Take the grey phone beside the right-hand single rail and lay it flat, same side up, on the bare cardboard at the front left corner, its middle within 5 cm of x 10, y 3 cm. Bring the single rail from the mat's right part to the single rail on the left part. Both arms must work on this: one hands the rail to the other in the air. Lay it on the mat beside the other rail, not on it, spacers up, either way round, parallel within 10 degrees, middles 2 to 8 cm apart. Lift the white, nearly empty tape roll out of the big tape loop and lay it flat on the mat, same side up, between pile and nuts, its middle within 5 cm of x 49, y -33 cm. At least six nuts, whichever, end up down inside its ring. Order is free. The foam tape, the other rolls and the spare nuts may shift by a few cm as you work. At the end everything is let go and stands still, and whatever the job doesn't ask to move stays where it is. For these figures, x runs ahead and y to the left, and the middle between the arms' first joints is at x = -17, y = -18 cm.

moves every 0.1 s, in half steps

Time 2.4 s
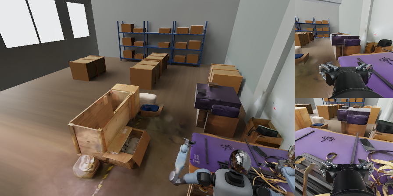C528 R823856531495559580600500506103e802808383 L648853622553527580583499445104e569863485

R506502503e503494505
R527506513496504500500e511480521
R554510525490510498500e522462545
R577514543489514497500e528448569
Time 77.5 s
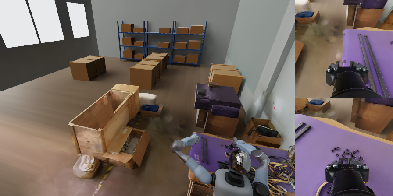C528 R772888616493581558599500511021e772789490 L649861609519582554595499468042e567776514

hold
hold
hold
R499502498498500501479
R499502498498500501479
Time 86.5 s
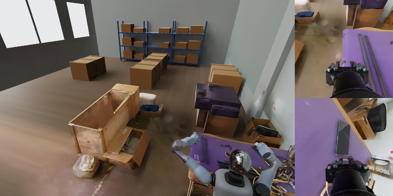C528 R870874572561575527571434523022e785784477 L649861609519582554595499468042e567776514

R499524498500498500484
R495548496500498500484
R496564493498500501490
R495566496e488532520
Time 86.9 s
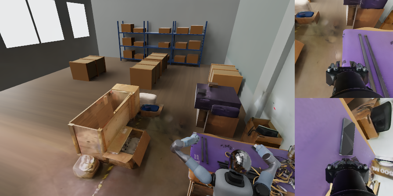C528 R869883572560575527571434523003e785788478 L649861609519582554595499468042e567776514

R496538502e484518522
R500512504
R486498521
R470502537
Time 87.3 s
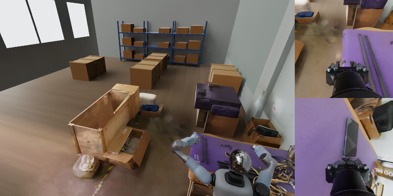C528 R867887574561575527571434523003e782791482 L649861609519582554595499468042e567776514

R456502546
R459500547e461514537
R463498545e458516536
R468494542
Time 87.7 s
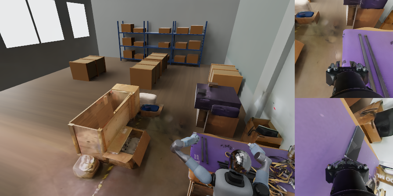C528 R858887583560575527571434524003e775794488 L649861609519582554595499468042e567776514

R483496523
R499486507
R507478496
R509464495
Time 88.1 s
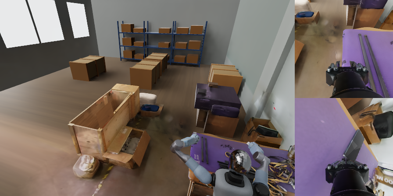C528 R857885585560575527571434523003e773794489 L649861609519582554595499468042e567776514

R507460492
R505460493e489462501
R505462493e488464502
R504474495
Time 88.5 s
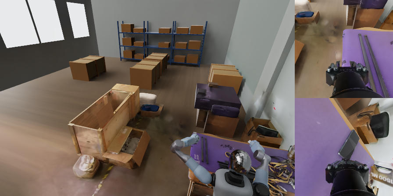C528 R858877585561574527571433523003e772787489 L649861609519582554595499468042e567776514

R501492497
R498504496
R498504496
R498504496
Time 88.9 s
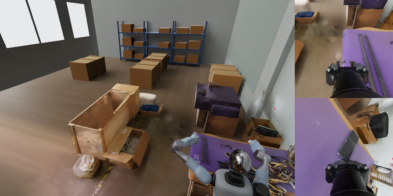C528 R858876584561575527571434523003e772786489 L649861609519582554595499468042e567776514

hold
hold
hold
R506502503512508510540
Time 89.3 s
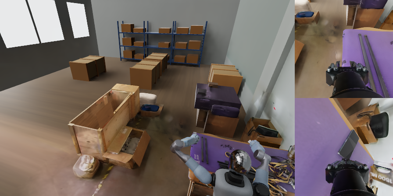C528 R858876584561575527571434523003e772786489 L649861609519582554595499468042e567776514

R510502510523514517540
R518500513529518521540
R513500516529518521540
R513502516529516521540
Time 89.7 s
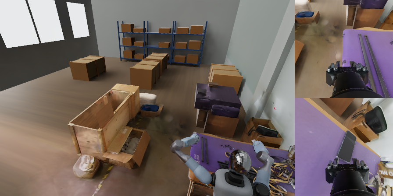C528 R860877587553577536583444501063e778789485 L649861609519582554595499468042e567776514

R513502516529516521540
R516502512529518521532e515512490
R513500516529518521520e511512492
R517498511526516518509
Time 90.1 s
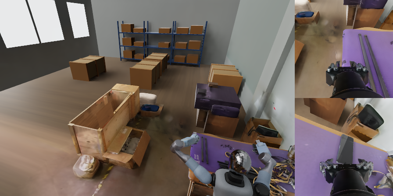C528 R862878590545577546589459480102e782791482 L649861609519582554595499468042e567776514

R517500511527516522500
R516502512529518521500
R516502514529518521500
R512504514527516522500
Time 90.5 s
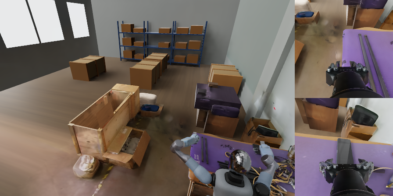C528 R864878593540573556590479462103e786795479 L649861609519582554595499468042e567776514

R514504513527516522500
R516512512528518519500
R515524510526516518500
R506522503513508511500
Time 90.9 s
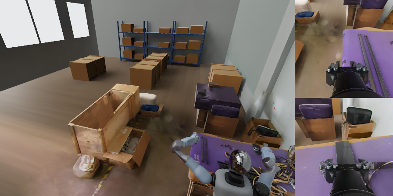C528 R866881595537568564587499451103e788801477 L649861609519582554595499468042e567776514

R507516501505504504500
R504512503
R498518501
R497516504
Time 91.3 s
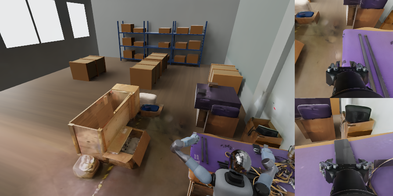C528 R867884595537567564586501450103e788805477 L649861609519582554595499468042e567776514

R500512504
R499514503
R500514500
R499508503
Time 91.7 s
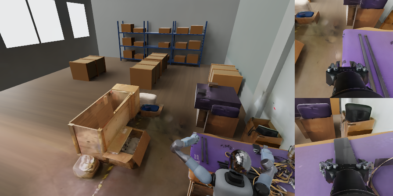C528 R867887595537567564586501450103e787807478 L649861609519582554595499468042e567776514

R499504503
hold
hold
hold
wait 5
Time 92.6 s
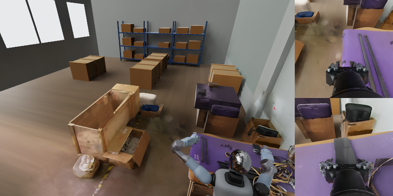C528 R867887595537567565586501450103e787808478 L649861609519582554595499468042e567776514

R500500500500500500460
R500500500500500500460
R500500500500500500460
R500500500500500500460
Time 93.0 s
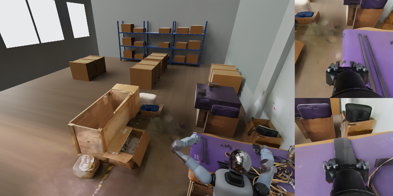C528 R867887595537567565586501450088e787808478 L649861609519582554595499468042e567776514

R500500500500500500460
R500500500500500500460
R486500487500506500490
R472500474500512500490
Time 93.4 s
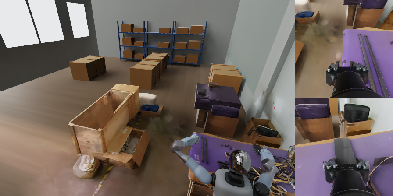C528 R867887593540566563584500446088e788804476 L649861609519582554595499468042e567776514

R458502472501512502490
R455504483501510502490
R464502488499508503490
R479500491
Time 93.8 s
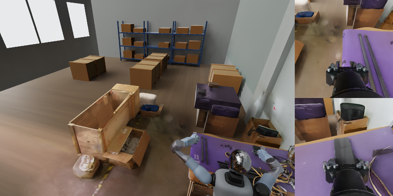C528 R861887589544567560580500440088e792796471 L649861609519582554595499468042e567776514

R486500491500504500490
R490500490
R487500489500504500490
R489500488500506500490
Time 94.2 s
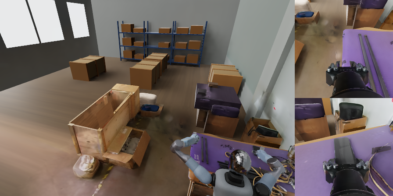C528 R859887588546567558578500438087e793793469 L649861609519582554595499468042e567776514

R487500489
R485500490500504500490
R492500493
R496498497
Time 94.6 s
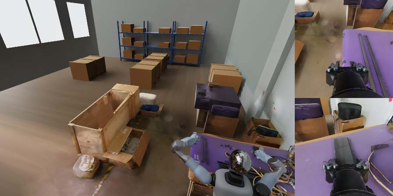C528 R857887586548567557577500436087e794792468 L649861609519582554595499468042e567776514

hold
hold
hold
R500498500501502502517
R500500500500502500517
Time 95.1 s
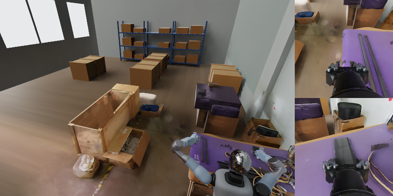C528 R857888586547567557577501436088e794792468 L649861609519582554595499468042e567776514

R502498499500500500515
R500500500500500500506
hold
hold
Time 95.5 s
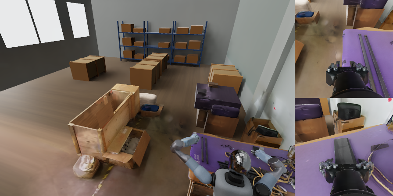C528 R857887586548567557576501436103e794792468 L649861609519582554595499468042e567776514

hold
R508502516500492500500
R515502528498484501500
R527498529499486498500
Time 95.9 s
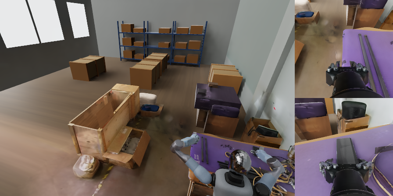C528 R857888589543568560581501441103e793794470 L649861609519582554595499468042e567776514

R525492516501494497500
R516496512500494500500
R512498514498492501500
R516496514499494498500
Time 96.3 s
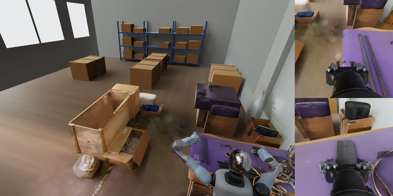C528 R860888593539568562584501446103e791798473 L649861609519582554595499468042e567776514

R516496514501494497500
R514498513500494500500
R513498511500494500500
R514494513
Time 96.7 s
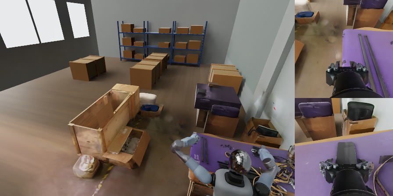C528 R861888595536568564586501450103e789802476 L649861609519582554595499468042e567776514

R512496505
R505496502
R503498501
hold
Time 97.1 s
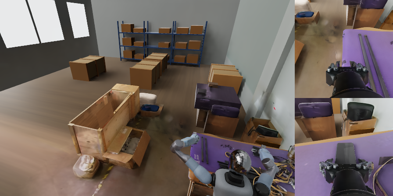C528 R862888596536568564587501450103e788803477 L649861609519582554595499468042e567776514

hold
hold
hold
R500498500500498500460
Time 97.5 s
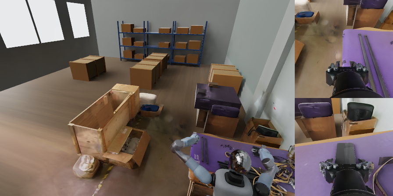C528 R862888596536568564587501450099e788803477 L649861609519582554595499468042e567776514

R500498500500498500460
R504500498500500500460
R504500498500500500460
R502498499500500500460
